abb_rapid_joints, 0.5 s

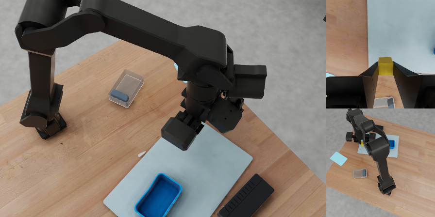R joints 49 108 81 -62 0 31, 229 260 62, 0 0 -100, 30 -95 0, 20. Camera 437 14 709, -38 29 -88, 61 80 0
MoveAbsJ [48.7,108.2,80.6,-62.3,0.4,31.2], vmax, fine, tool0;
g_MoveTo 20.4;

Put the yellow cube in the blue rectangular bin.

MoveAbsJ [47.5,106.9,83.4,-66.3,0.4,30.1], vmax, fine, tool0;
g_MoveTo 13.8;
